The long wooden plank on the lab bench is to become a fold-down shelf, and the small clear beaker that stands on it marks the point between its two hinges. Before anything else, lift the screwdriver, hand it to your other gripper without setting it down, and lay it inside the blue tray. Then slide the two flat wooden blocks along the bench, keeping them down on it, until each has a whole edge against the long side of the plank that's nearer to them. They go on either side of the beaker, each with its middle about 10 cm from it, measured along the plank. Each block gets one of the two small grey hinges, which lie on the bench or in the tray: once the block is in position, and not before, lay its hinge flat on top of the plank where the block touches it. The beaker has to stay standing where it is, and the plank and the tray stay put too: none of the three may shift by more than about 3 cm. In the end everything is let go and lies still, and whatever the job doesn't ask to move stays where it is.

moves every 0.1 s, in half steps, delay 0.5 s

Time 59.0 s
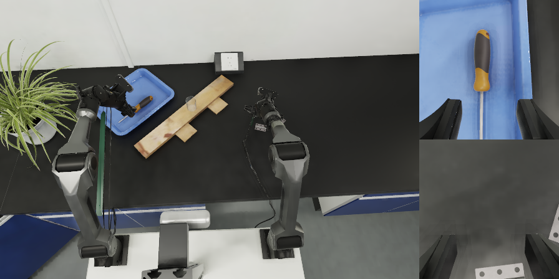C562 R566733404523587544592495462050 L416710407520585549571522434046

R533494490509510489500
R529494492507506491500
R527496491507506491500
R526496493506504492500
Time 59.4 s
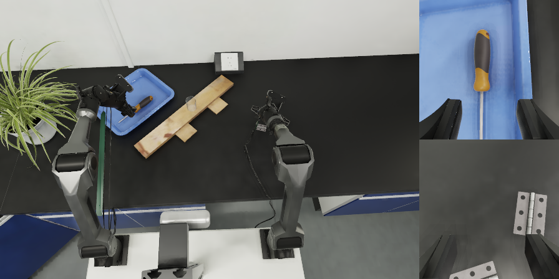C562 R572732401531583546585498447050 L416710407520585549571522434046

R523496493505504491500
R523498493505502491500
R525498491505502491500
R519500495503500490500
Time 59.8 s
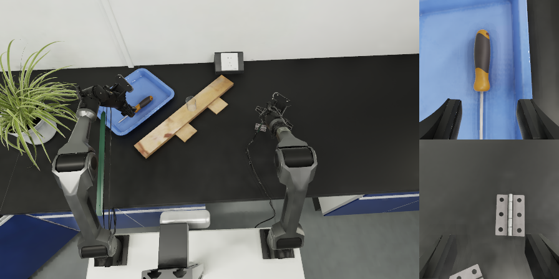C562 R575731398534581547580501440050 L416710407520585549571522434046

R517502498499498489500
R513502500499496489500
R512502501497494488500
R512502501497494488500
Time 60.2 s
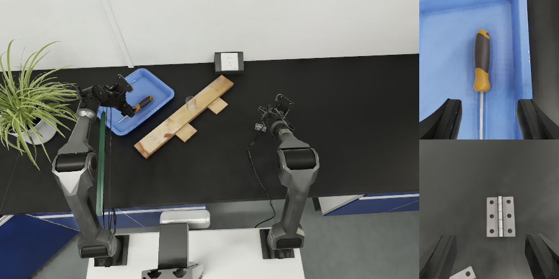C562 R577730397536580549577504436050 L416710407520585549571522434046

R512502501496494489500
R510504500497496490500
R506506499498498493500
R506506499
